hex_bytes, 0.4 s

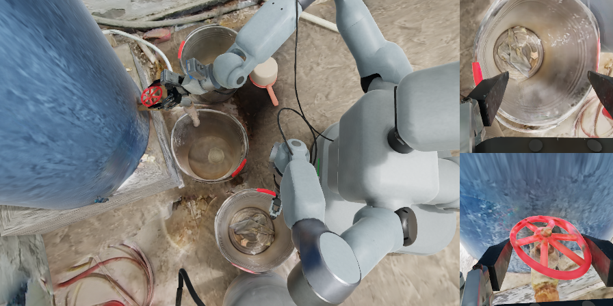R -260 874 402, -89 46 -6, -7 0 100, 71. L 166 1046 49, -2 90 -44, -41 -40 -82, 79. Camera 1516, 0 97 24, 100 0 0

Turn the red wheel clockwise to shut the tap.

7FF80B7F35807CB94D592800800800800800800364
